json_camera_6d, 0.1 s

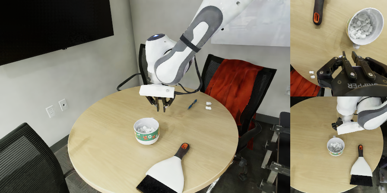R 78 60 798, 12 80 59, -96 -7 29, 26. Camera 587, -10 -87 -48
{"arm": {"position": [0.078, 0.060, 0.798], "rotation": [-0.271, 0.593, -0.759, -0.956, -0.071, 0.285], "gripper": 0.026}}

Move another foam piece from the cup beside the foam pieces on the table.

{"arm": {"position": [0.045, 0.072, 0.790], "rotation": [-0.369, 0.602, -0.708, -0.917, -0.113, 0.383], "gripper": 0.027}}
